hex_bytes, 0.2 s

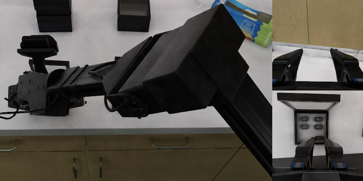R -124 667 398, 6 89 45, 100 -8 3, 21. L -367 214 219, -27 -10 96, 96 2 28, 65. Camera 701, 7 83 55, 100 -9 0

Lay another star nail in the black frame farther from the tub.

7FF8067FF800800800BF9800800800800800800000
